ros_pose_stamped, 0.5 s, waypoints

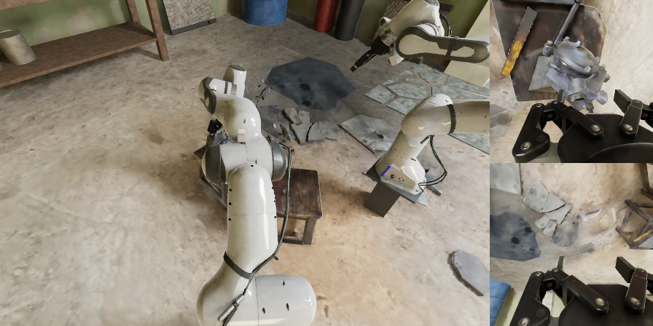R 350 -533 642, 48 0 -88, -1 100 -1, 89. L 651 52 401, 15 24 -96, -8 97 23, 89. Camera -89 596 1214, 48 -47 -74, -69 -72 0
right_pose: {position: {x: 0.3500, y: -0.5333, z: 0.6423}, orientation: {x: -0.004, y: 0.969, z: -0.002, w: 0.248}}
right_gripper: {position: 0.0888}
left_pose: {position: {x: 0.6509, y: 0.0517, z: 0.4005}, orientation: {x: -0.031, y: 0.989, z: 0.118, w: 0.080}}
left_gripper: {position: 0.0888}

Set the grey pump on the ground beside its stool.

left_pose: {position: {x: 0.6555, y: 0.0544, z: 0.3844}, orientation: {x: -0.032, y: 0.990, z: 0.109, w: 0.083}}
